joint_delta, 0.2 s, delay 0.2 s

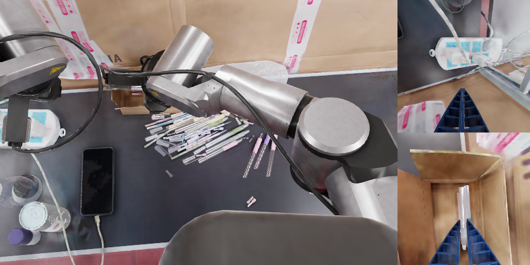R joints -87 -9 80 -49 104 -52 59, 476 148 44, 27 31 -91, 96 4 29, 9. L joints -101 76 -102 -103 -97 -83 35, 395 387 162, 4 44 -90, -10 89 44, 0. Camera 131 22 797, 30 1 -95, 4 -100 0

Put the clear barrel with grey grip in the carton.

R500501500502500500499515
